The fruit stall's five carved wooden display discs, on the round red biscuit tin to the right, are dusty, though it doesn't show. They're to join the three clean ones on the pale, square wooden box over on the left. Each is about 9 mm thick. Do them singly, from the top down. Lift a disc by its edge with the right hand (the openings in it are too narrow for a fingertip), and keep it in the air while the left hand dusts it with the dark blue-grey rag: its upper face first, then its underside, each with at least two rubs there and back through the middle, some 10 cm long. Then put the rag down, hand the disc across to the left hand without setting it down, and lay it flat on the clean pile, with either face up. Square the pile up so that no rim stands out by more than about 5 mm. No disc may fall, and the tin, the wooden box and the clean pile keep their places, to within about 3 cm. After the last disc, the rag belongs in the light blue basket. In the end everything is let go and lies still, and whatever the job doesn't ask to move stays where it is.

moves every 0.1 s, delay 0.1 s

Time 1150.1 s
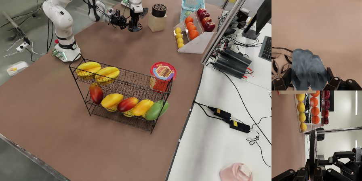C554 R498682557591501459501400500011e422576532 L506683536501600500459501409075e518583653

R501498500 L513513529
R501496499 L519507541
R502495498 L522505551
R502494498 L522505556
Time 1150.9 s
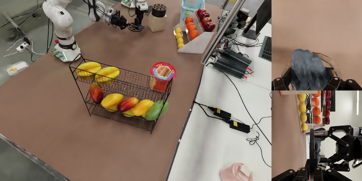C554 R499683558591502459501400499011e422576532 L518685557501600500462500408075e522569666

R501496500 L510506548501504501490
R500496500 L497506520501504501490
R500497500 L485507494501504502490
R500498500 L475509473501505502490
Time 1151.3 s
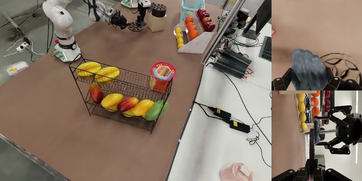C554 R499682557591500459500400500011e422576532 L522683565502600499462500407075e522564672

L470510459501504502490
L467511449501504502490
R499501502 L469513444502503501490
R499501502 L473513442502502501490
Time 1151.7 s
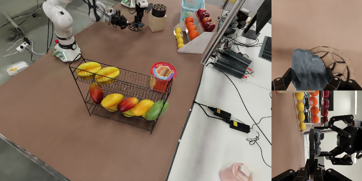C554 R499682557591500459500400500011e422576532 L514682556500600498460498408075e521567667

R499502502 L476514440
R499502502 L478514439
R499502502 L483514448
R499502502 L494514475
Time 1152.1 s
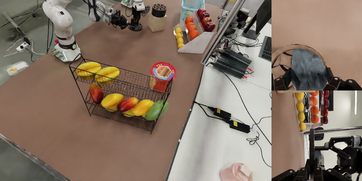C554 R499682557591500459500400500011e422576532 L508682543499600499459498409075e520575659

R499502502 L506514502
R499501502 L517513523
L522512536
L525510546
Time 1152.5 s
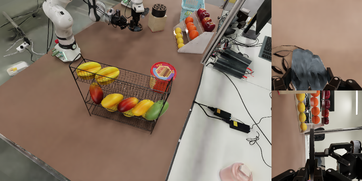C554 R499683558591501459501400500011e422576532 L510684544499600499460499408075e520576658

R500498499 L523509552
R501498498 L520509556501503500490
R501498498 L517508557501504500490
R501498498 L515508558501504501490
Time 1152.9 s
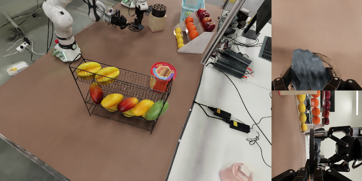C554 R499683558591501460501400500011e422576532 L518684556501600499462500408075e522568666

R501498498 L510508549501504501490
R501498498 L498508522501504501490
R501498498 L485508495501504501490
R500499498 L475509473501504502490
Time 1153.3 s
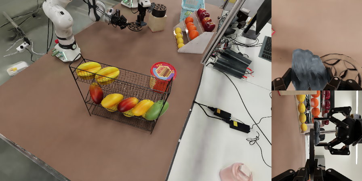C554 R499682558591501459501400500011e422576532 L522683565502600499462500408075e521563672

R500500498 L470510459501504502490
L468511449502503502490
L470513444502503501490
R499502500 L473514441502502500490
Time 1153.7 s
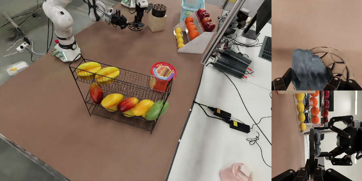C554 R499681557591500459500400500011e422576532 L514682556500600498460498408075e520567667

R499502501 L476514440
R499502501 L478514439
R499502501 L483514448
R499502501 L495514475
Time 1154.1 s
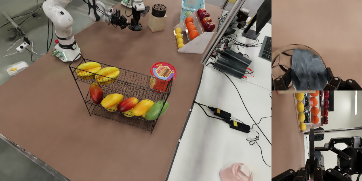C554 R499681557591500459500400500011e422576532 L507682543500600499459499409075e519575659

R499502501 L507514501
R499502501 L517514522
L523513536
L525512547
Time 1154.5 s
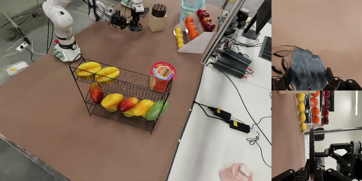C554 R499682558591501459501400500011e422576532 L509683544500600499460499408075e519576659

L524511553
R501499499 L521510557501503500490
R501499498 L518509558501504501490
R501499498 L515509559501504501490
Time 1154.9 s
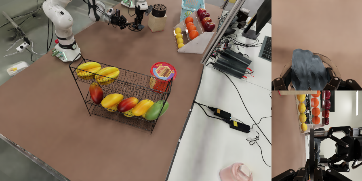C554 R498682558591501459501400500011e422576532 L518684556501600499462500408075e521568666

R501498498 L510508549501504502490
R501498498 L499505549501504501490
R501499498 L488502550501504501490
R501499499 L481500550501504501490
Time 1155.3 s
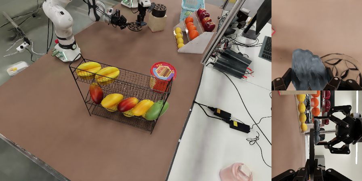C554 R498682558591501459501400500011e422576532 L522684569501600499462499407075e520561676

L478499553501504501490
L478499554501505501490
L480500551501505501490
L481508549500505501490
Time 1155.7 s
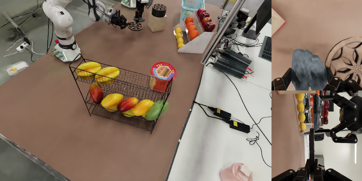C554 R499681557591499459500400500011e422576532 L517683581500600500462500407075e517556683

R500506501 L482515545499504500490
R498509502 L484517538499504500490
R498510502500499503490 L486525529499504500490
R498510502500499503490 L488532520498504500490
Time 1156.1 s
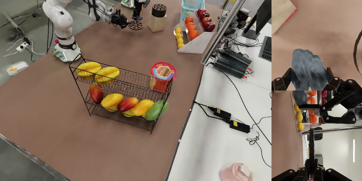C554 R499680557591498458498400500011e422576532 L513689596500600502462502408075e513552690

R498510501 L489535513498504500490
R498508501 L490541507498504500490
R498506500 L491546502499503500490
R499503500 L491547497499503500490
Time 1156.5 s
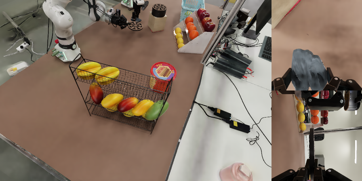C554 R499682557591500459500400500011e422576532 L511699602500600501461501408075e514553688

L491545495499503500490
L490539493499503500490
L489533492499504500490
L490526491499504500490
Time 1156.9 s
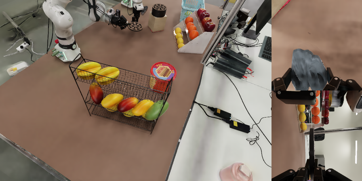C554 R499682557591501459501400500011e422576532 L511710604500600501461501408075e518557681

L490521490498504500490
L491517489498503500490
L491515489498503500490
L491514489499503500490
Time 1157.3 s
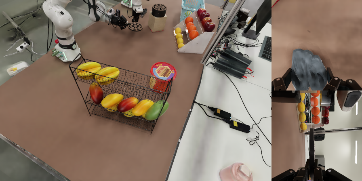C554 R499682557591501459501400500011e422576532 L511715605500600501461501408075e519559677

L492514489499504500490
L492514488499504500490
L492512487498504500490
L492510486498503500514
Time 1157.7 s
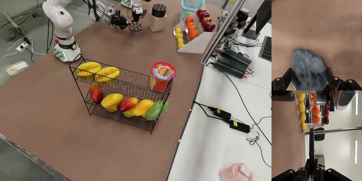C554 R499682557591501459501400500011e422576532 L511718606500600501461501408075e519561675

L492507486498503500512
L492506486499504500512
L492506486499504500507
L492505486499504500500
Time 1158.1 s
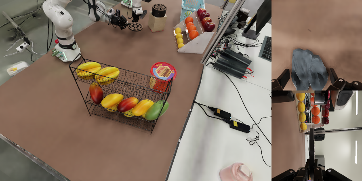C554 R499682557591501459501400500011e422576532 L510718605500600501461501408086e520561674

L492505488
L494504491
L496503495
L498501498
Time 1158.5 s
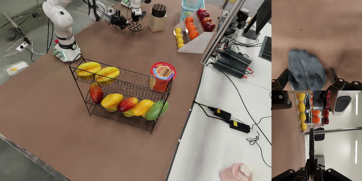C554 R499682557591501459501400500010e422576532 L509720602500600500458500409086e520563672

hold
L500498501
L500498501
L500498501
L500498501
L500498501
L501498501
L501498502
L502498502
L502498502
L501498502
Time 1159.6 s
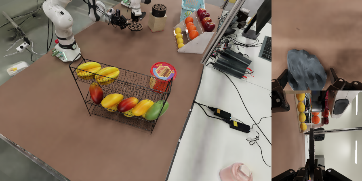C554 R499682557591501459501400500010e422576532 L508720602500600500458500409086e520563672

L501498502
L500498502
L500499502
L500499502
L500500503
R500500500486500506490 L500485503
R500500500472500513490 L500470503
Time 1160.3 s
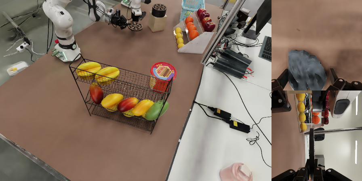C554 R499682557591501459502400503010e422576532 L508719602500600500458500409086e520562674

R500500500462500517490 L500457502
R500500500458500519490 L502449504
R500500499455500520490 L502446505
R500501499455500520490 L502447506
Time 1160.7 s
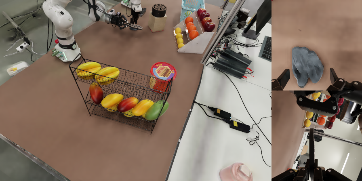C554 R499682558591500459519412543010e422576532 L508707600500600499460499409086e517557681

R500501498451501522490 L502448503502501500463
R500501498447501524490 L502449500502501500463
R500501497456501521490 L502459498501501500466
R500502497451501523490 L502461490501502501476
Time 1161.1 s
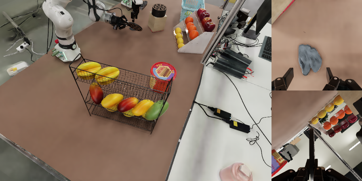C554 R499682558592500460535450579010e422576532 L509693600501600499460499408063e512552691

R500502496445502526490 L502461483502502501487
R500502496458502520490 L502462474502501502500
R499502496475502512490 L503462466502501503500
R499502496490502506490 L503465460502501503500
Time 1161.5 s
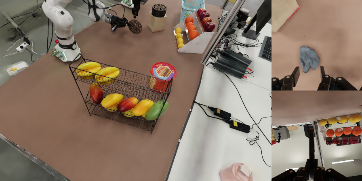C554 R499682558592499460540497592010e421576533 L511682596503600498460500408049e510550696

R499502496496502503490 L503468457502502504500
R499502495 L503472455502502504500
R499502495 L504476453503502504500
R499502495 L504480450503502504500
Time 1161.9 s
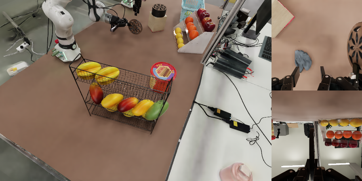C554 R499682558592499460540501592010e421576533 L513671586503600497460499408049e511551694

R499501497 L504482448503502503500
R499500498 L502485445503502503500
L499488444503501502500
L496495456503501502500
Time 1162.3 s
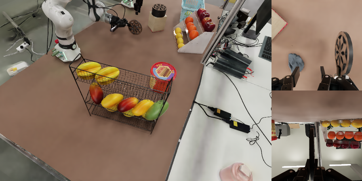C554 R499682557591500459541501591010e421576533 L514664573502600497459498409049e514553688

L492500458503500502500
L491503461503500502500
L491503462503500501500
L494504470503500501500
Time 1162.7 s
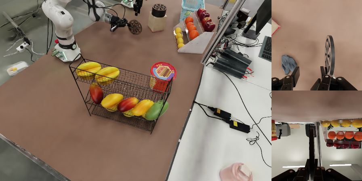C554 R499682557591500459541501591010e421576533 L512662564501600497458498409049e517557681

L494505473503500501500
L495506476503500501500
L495507477
L496507478
